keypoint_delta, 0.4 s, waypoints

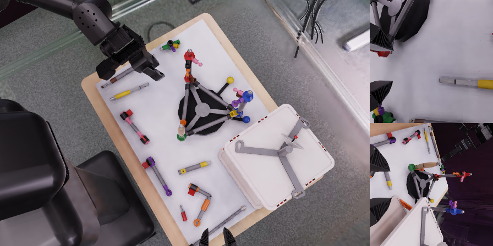R 80 830 -79, -3 46 89, 100 0 4, 39. L -92 988 442, 43 90 3, -40 16 90, 46. Camera 1102, 0 97 25, 100 0 0

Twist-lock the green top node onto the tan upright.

R500500500496500500505500500 L498518565500501501501501501
